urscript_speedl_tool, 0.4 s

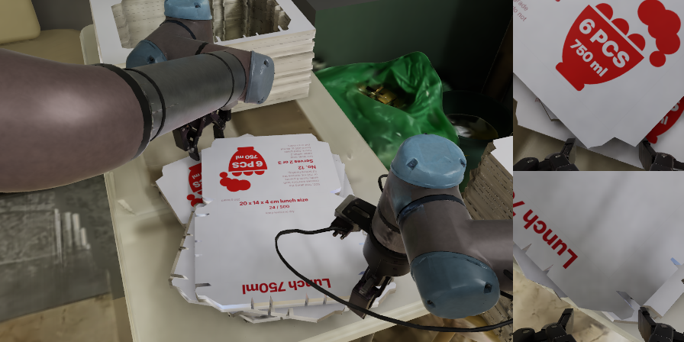R 184 686 405, -4 100 3, 64 0 77, 71. L -104 685 752, 3 100 -4, -64 -1 -77, 69. Camera 734, 0 71 71, 100 0 0

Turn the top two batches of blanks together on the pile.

speedl(in_tool([0.002, 0.000, 0.005, 0.00, 0.00, 0.00]), a=5) # right
rq_move(51) # right
speedl(in_tool([0.001, -0.002, 0.003, 0.00, 0.00, 0.00]), a=5) # left
rq_move(52) # left
